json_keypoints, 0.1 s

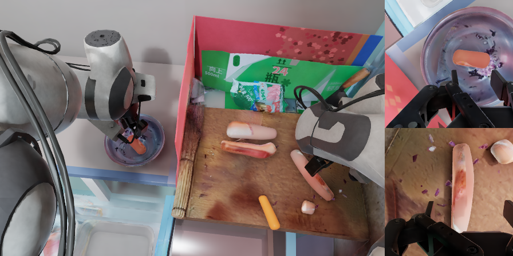R 498 -298 133, 0 0 -100, -61 79 0, 87. L 528 245 132, -2 0 -100, 53 85 -1, 47. Camera 112 0 882, 51 8 -85, 16 -99 0
{"right": {"points": [498.2, -297.6, 253.3, 530.6, -340.2, 133.4, 465.4, -255.5, 133.3]}, "left": {"points": [530.4, 244.1, 252.3, 545.6, 272.8, 132.1, 510.4, 216.2, 132.6]}}

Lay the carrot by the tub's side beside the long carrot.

{"right": {"points": [498.3, -297.7, 253.3, 530.8, -340.7, 133.3, 465.2, -255.4, 133.3]}, "left": {"points": [538.8, 248.0, 229.5, 558.5, 275.7, 109.6, 518.7, 221.5, 109.4]}}
